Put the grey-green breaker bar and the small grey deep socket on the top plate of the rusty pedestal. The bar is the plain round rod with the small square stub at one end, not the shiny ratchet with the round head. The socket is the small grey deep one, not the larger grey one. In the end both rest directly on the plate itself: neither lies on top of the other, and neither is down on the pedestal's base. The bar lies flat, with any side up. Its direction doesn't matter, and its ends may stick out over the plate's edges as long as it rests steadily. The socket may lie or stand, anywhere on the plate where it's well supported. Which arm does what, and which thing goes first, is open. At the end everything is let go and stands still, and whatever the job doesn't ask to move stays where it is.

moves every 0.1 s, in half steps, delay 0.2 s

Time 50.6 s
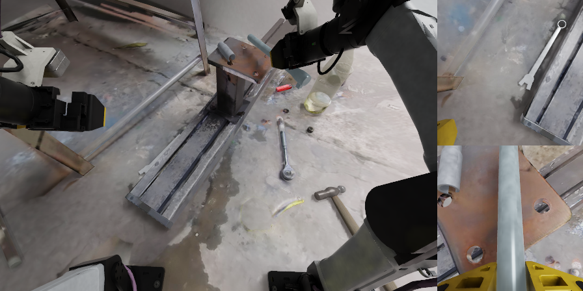C557 R536567359457566561587512548018 L429568310498587550600504498094

R499380515549496505490
R499380515549496505490
R499382515549496505490
R499380515549496505490
R499380515549496505490
R499378515549496505490
R499378515549496505490
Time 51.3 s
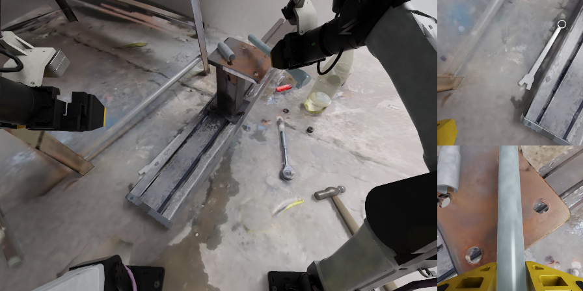C557 R536567359457566562587513547018 L429568310498587550600504498094

R499378515549496505490
R499378515549496505490
R499378515549496505490
R499382513548496503490
R499388513545496504490
R497408514537496503490
R495434519531496503490
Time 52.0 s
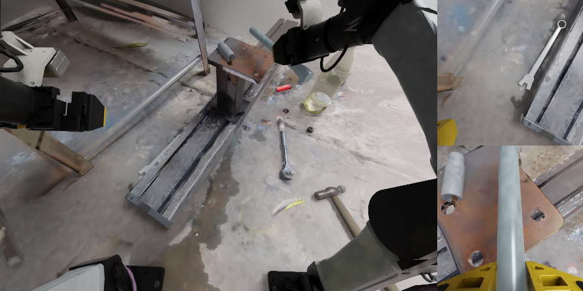C557 R537562359457562566587510548018 L429568310498587550600504498094

R498448522526496501490
R498448522526498501490
R498450522524498501490
R498450522524498501490
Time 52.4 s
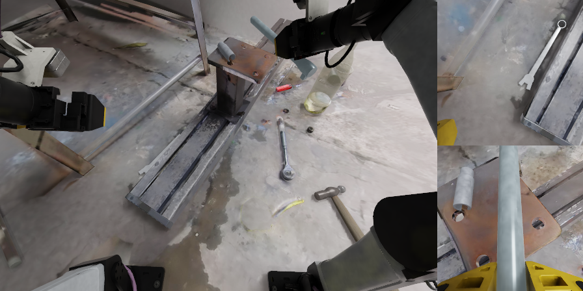C557 R537558358456559568587509549018 L429568310498587550600504498094

R478458543523498500490
R459466565522498500490
R463468566522498500490
R451488579516498498490
R446504583512500498490
R460498575514502497490
